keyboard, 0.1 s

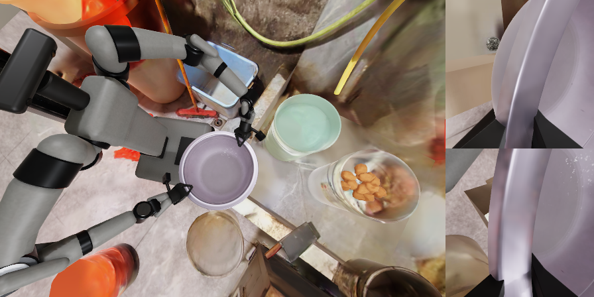R -256 747 -19, 43 84 32, 70 -54 47, 14. L 2 773 205, -23 71 -66, -47 -68 -56, 14. Camera 1063, -12 97 23, 99 12 0

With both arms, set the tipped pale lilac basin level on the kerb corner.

R> x14 L> x14
